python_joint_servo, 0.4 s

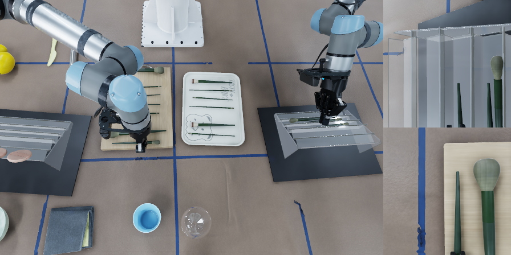R joints 38 -43 72 -82 115 151, 550 -110 33, 0 0 -100, -100 1 0, 8. L joints -37 -84 -101 -142 -77 23, 515 497 85, 65 2 -76, -76 -4 -65, 12. Camera 847 -13 808, -40 8 -91, 6 100 6
right.servo_j([0.663, -0.747, 1.263, -1.430, 2.009, 2.637])
right.gripper.move(0.008)
left.servo_j([-0.639, -1.465, -1.762, -2.474, -1.352, 0.402])
left.gripper.move(0.012)

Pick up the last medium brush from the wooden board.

right.servo_j([0.669, -0.750, 1.288, -1.454, 2.013, 2.632])
right.gripper.move(0.000)
left.servo_j([-0.645, -1.435, -1.820, -2.445, -1.357, 0.405])
